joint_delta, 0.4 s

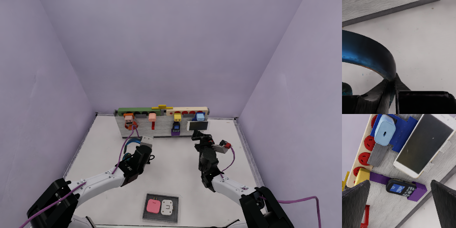R joints 24 86 35 51 33 60, 427 -195 221, 98 -18 0, -9 -49 -87, 83. L joints -40 90 50 5 -31 -10, 368 104 127, 87 -7 -49, -15 -98 -13, 4. Camera -46 -24 880, 69 -1 -72, 1 -100 3

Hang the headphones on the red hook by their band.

R541412455518479243501 L440633546836344536496
